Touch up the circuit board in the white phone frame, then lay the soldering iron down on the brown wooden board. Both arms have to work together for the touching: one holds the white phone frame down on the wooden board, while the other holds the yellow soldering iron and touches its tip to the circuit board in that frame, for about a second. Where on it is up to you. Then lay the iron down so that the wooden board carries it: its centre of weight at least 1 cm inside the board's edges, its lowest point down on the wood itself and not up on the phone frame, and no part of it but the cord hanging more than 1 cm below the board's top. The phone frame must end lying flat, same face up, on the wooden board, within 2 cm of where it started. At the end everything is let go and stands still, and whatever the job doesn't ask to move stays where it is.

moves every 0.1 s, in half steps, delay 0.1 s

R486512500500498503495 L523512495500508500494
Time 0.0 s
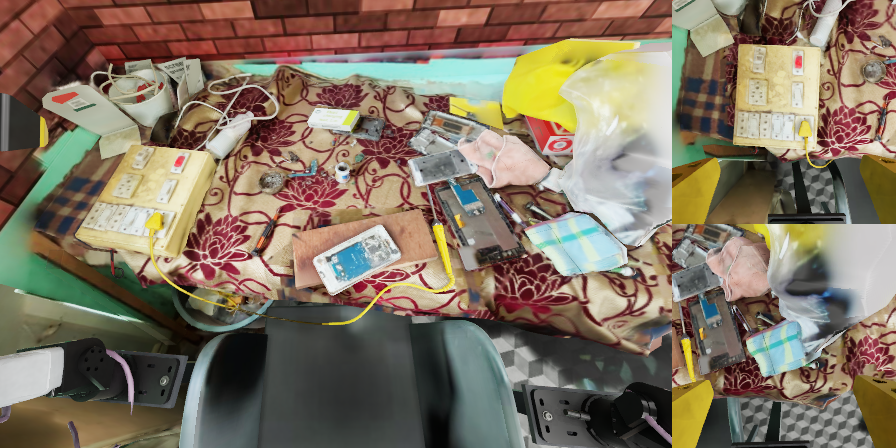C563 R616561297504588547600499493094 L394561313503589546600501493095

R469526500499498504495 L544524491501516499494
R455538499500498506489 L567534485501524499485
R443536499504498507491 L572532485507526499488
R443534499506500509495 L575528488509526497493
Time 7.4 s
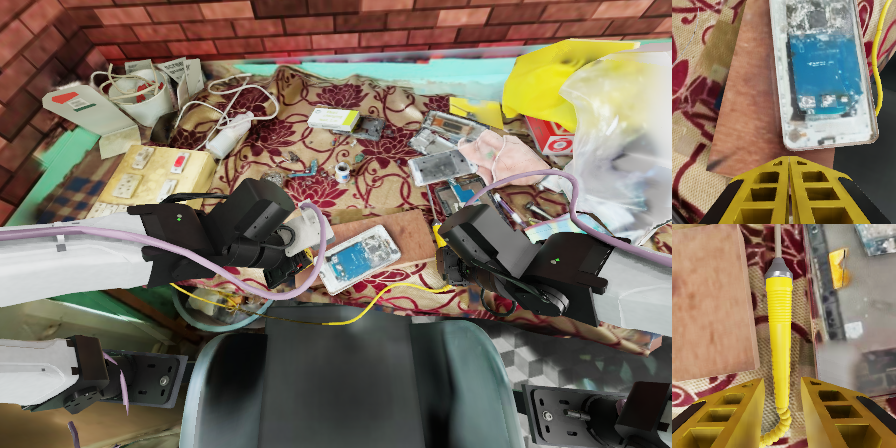C563 R552627293498589545600498509024 L484621293548585522541500409000

R494518503 L537518509
R494524503 L549512516
R494524503 L549502519506502492500
R497526500 L541500519507500490500
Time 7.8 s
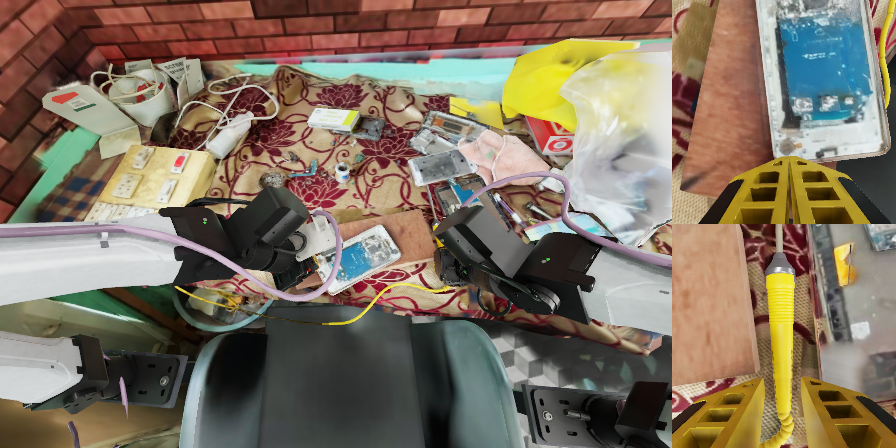C563 R551629294498589545600498508024 L488627292545587519539499408000

R501528496 L528498517506500492500
R504526493 L520496514504498493500
R506524494 L513498510
R504526493 L508502509
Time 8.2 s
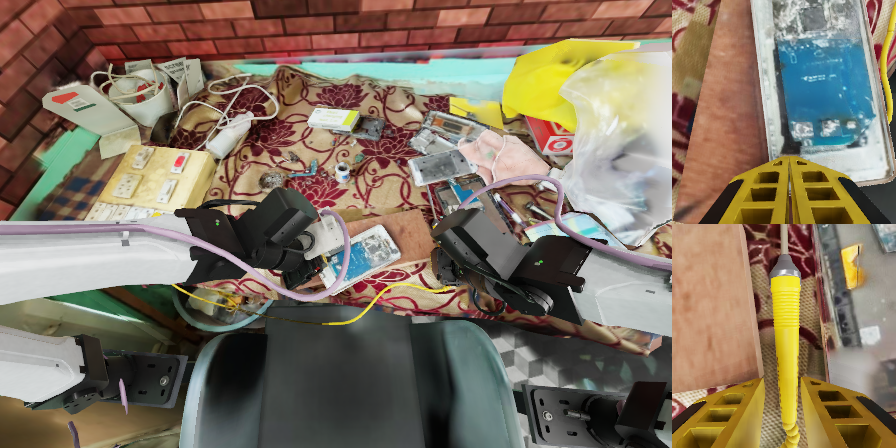C563 R550630295498589546600498508024 L490628294548586520539500408000

R506526492 L507504507
R506526492 L504506507
R507526490 L501506504
R507526490 L500506503
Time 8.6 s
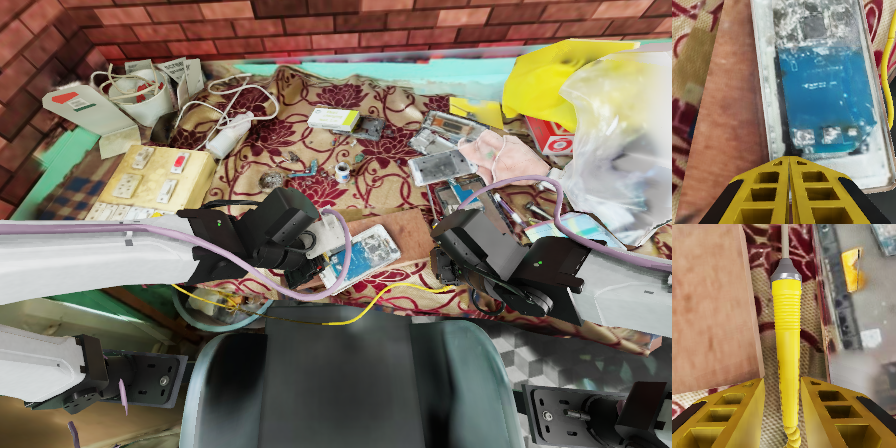C563 R550630295498588547600498508024 L491628294549585521539500408000

R509526489494500500476 L499506501
R506526489494500500476 L497506503
R509524489494500500491 L499508501
R509520489 L499506501
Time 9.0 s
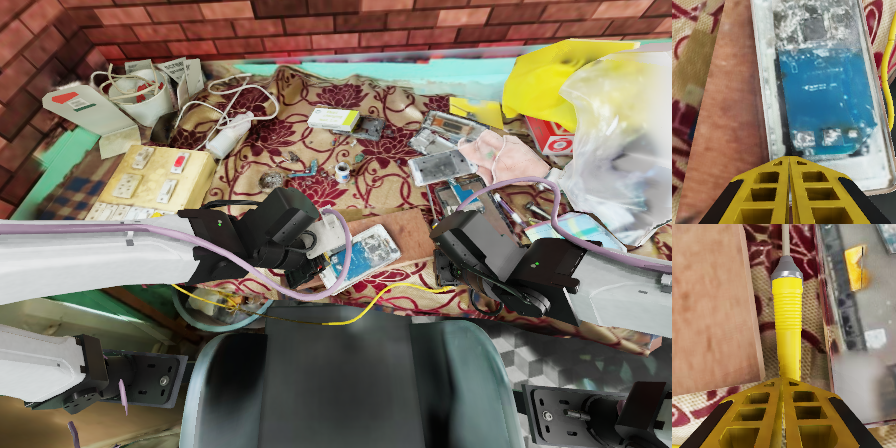C563 R550631295497588547600499508000 L492628294549585521539500408000

R509520486493500498500 L497506503
R510520485492500497500 L496506501
R512518483493500496500 L494506500
R513516485493500496500 L496506499
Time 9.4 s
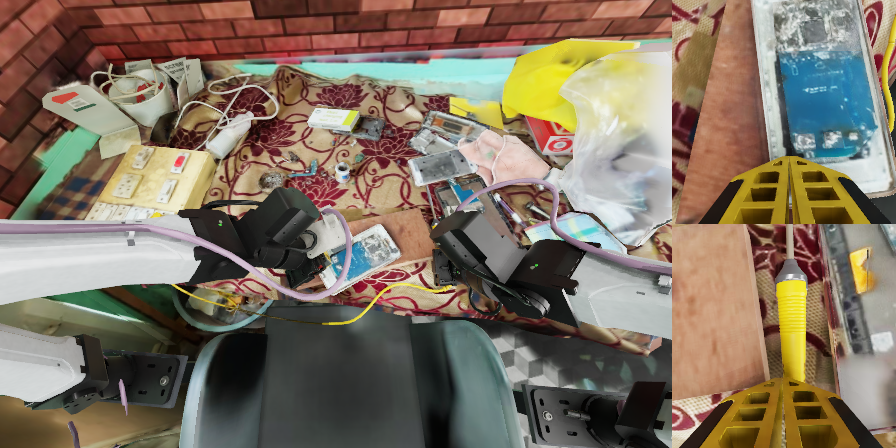C563 R549632296495587548600501508000 L492628294550584521539500408000

R513502485492500494500 L496506499
R514488486492500494500 L496506499
R513476485492500494500 L496506499
R513468485492500494500 L496506499
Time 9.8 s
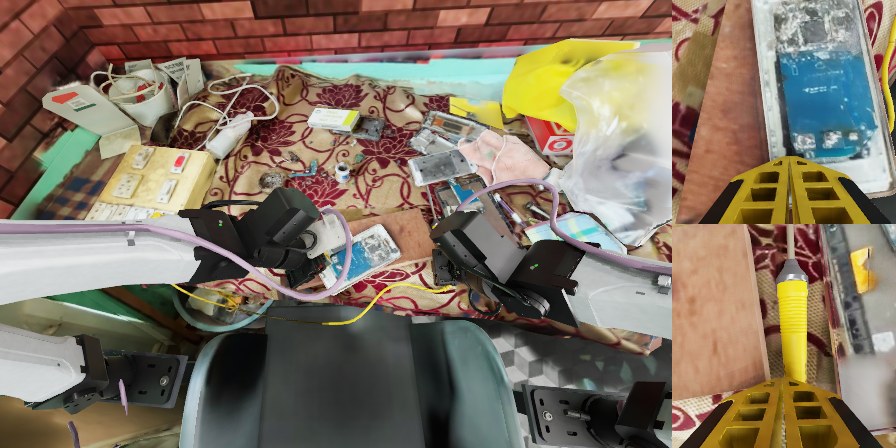C563 R549632295496588548600500508000 L492628294550584521539500408000

R510462487494500497500 L496506499
R504456496 L496506499
R497452503 L496506499
R490448510506500506500 L496506499
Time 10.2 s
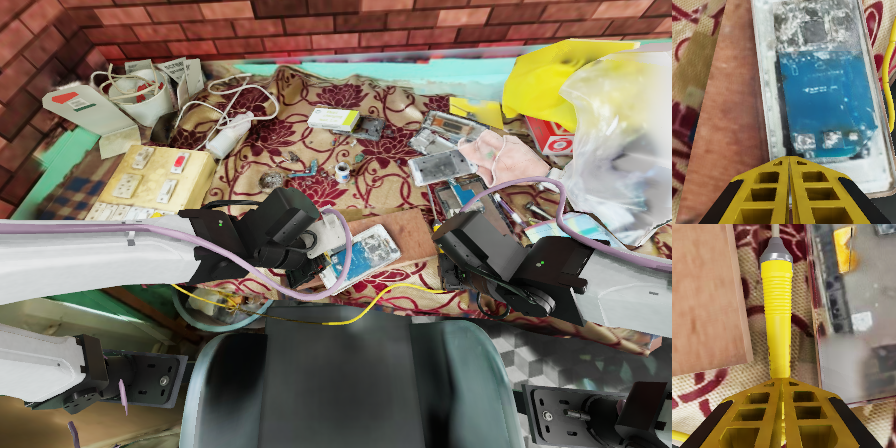C563 R552631292501590543600495508000 L492628294550584521539500408000

R487446510507500507500 L497506497
R489446511507500507500 L497506497
R490452510507500507500 L497506497
R490458510507500507500 L496506499
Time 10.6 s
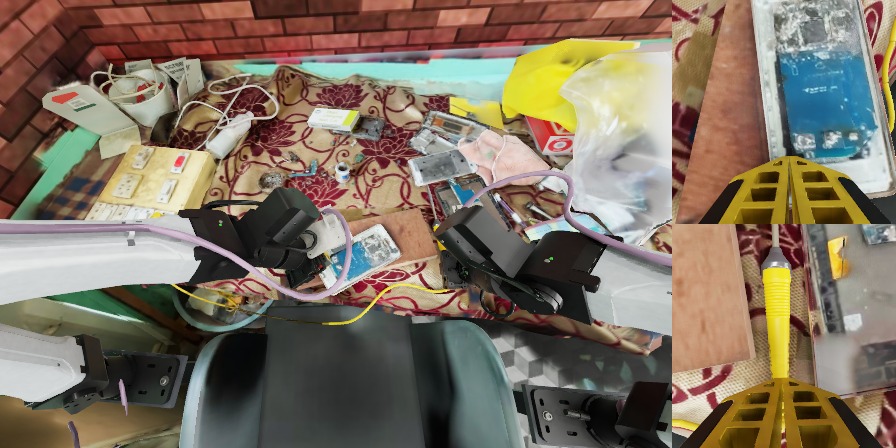C563 R552628292501591542600495508000 L492628294550584521539500408000

R491464511507500507500 L496506499
R490464513507500507500 L496506499
R487464513507500507500 L497506497
R489468511507500507500 L497506497
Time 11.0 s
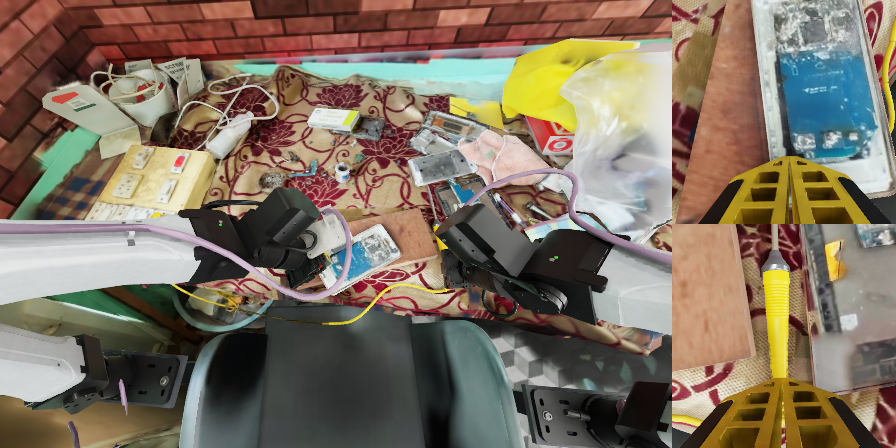C563 R552625293500590543600496508000 L492628294550584521539500408000

R493480507504500504500 L497506497
R500494503 L496506499
L496506499
L496506499
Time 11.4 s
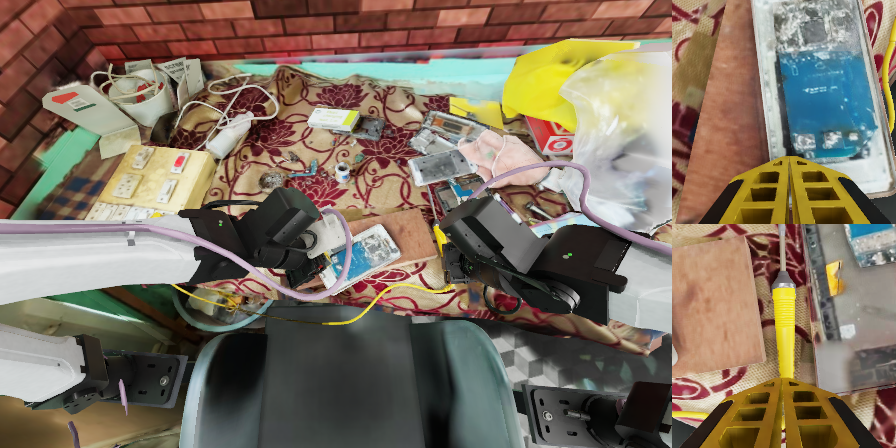C563 R551623293498589545600498508000 L492628294550584521539500408000

L497506497
R500512497500500500514 L497506497
R501524496500500500511 L497506497
R503534494500500500520 L496506499
R506546492499500499511 L496506499
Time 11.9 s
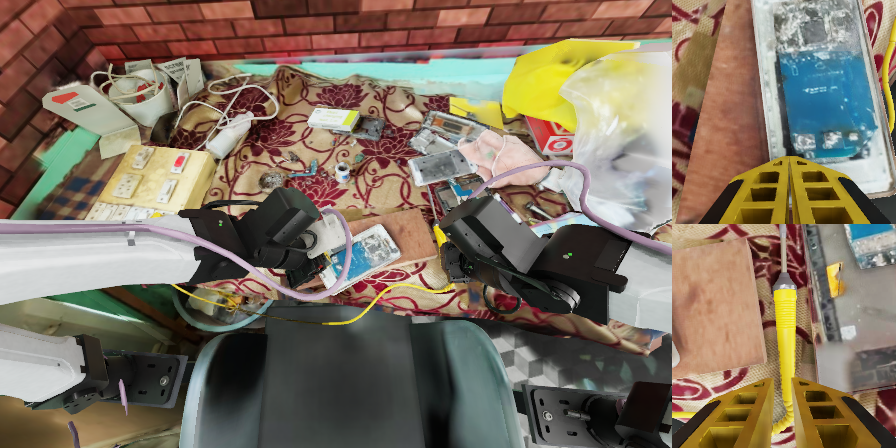C563 R551623294497589546600499508015 L492628294550584521539500408000

R507552490497500497507 L497506497
R506552492 L497506497
R503546494 L497506497
R503542494 L496506499
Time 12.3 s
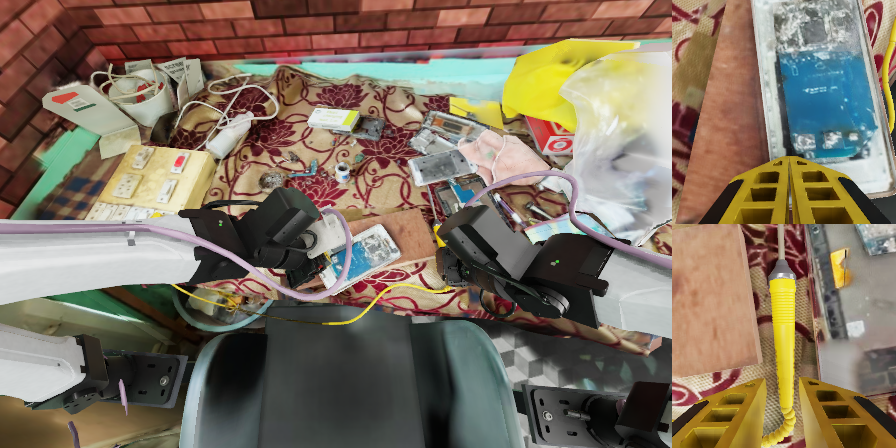C563 R551627293498589545600498508022 L492628295550584521539500408000

R503534494 L496506499
R503532494 L496506499
R504532496 L497506497
R506532497 L497506497
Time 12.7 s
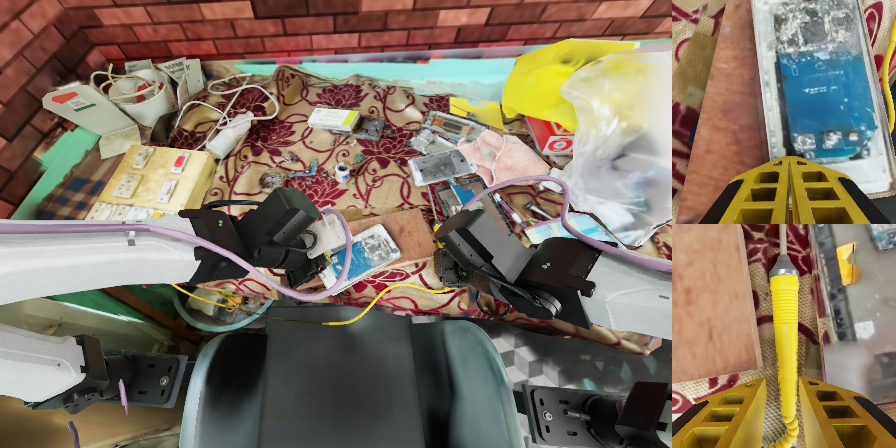C563 R551630294497589546600499508022 L492628295550584521539500408000

R509532497 L497506497
R508530500 L496506499
R507528502 L496506499
R507526499 L496506499
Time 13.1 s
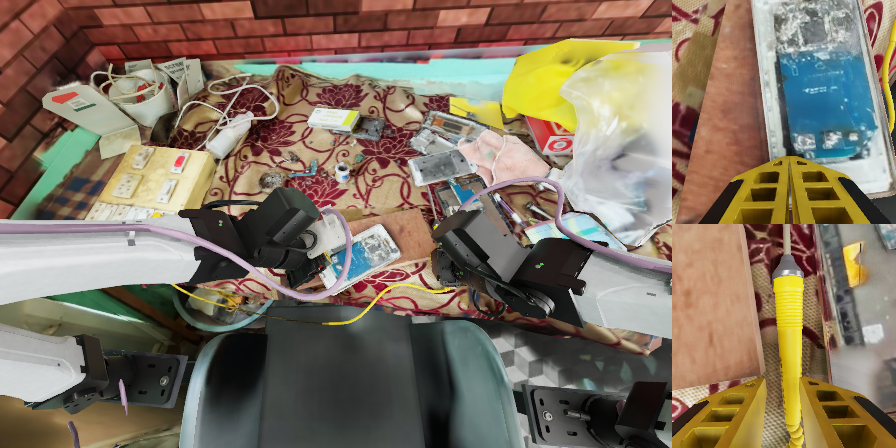C563 R550631294497589546600499508022 L492628295550584521539500408000

R509524497 L497506497
R507520499 L497506497
R507520499 L497506497
R507520499 L496506499
R507520499 L496506499
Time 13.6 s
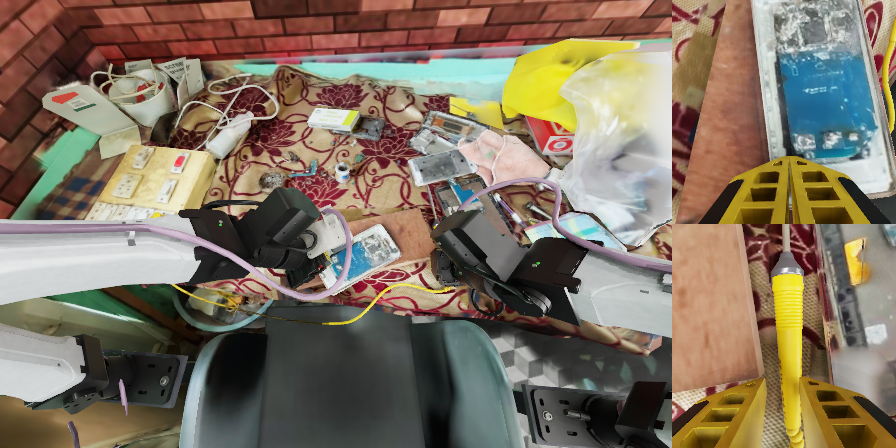C563 R550632295497589546600499508022 L492628295550584521539500408000

R506518497 L496506499
R506516497 L496506496
R504514496 L496506496
R503510494 L496506496
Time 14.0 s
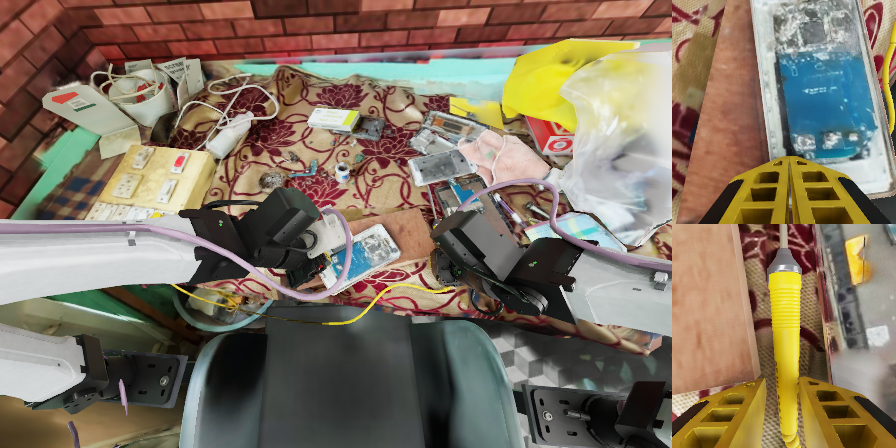C563 R551634295498589545600498508022 L492628295550584521539500408000

R501502496 L494506497
R504502496 L496506499
R504500496 L494506497
R504502496 L494506497
R504500496 L496506496
R504500496 L496506496
R503500497 L496506496
R503500497 L494506497
R503500497 L496506499
L494506497
R503500497500500500477 L494506497
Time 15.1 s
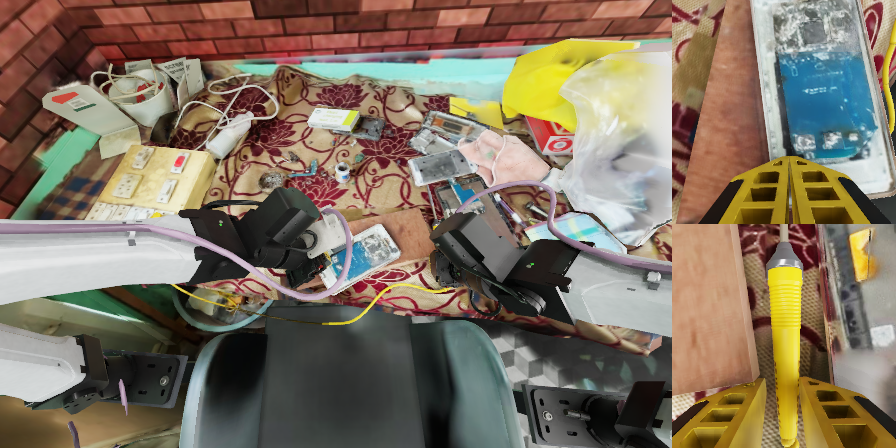C563 R551634295497589545600499508022 L492628295550584521539500408000

R504502499500500500477 L496506496
R503500500500500500486 L496506496
R503500500500500500486 L496506496
R501500499500500500486 L494506497
